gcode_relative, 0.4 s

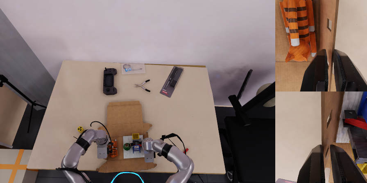R 292 -90 79, 28 -4 -96, -10 99 -7, 10. L 262 163 80, -7 3 -100, -13 99 4, 9. Camera 67 -23 1098, 48 1 -87, 5 -100 2

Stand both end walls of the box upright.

T1 G91 G1 X-0.6 Y2.7 Z-0.9 A0.7 B0.0 C0.5 S0.0
T2 G91 G1 X0.0 Y-0.5 Z0.2 A0.1 B0.1 C0.0 S0.0
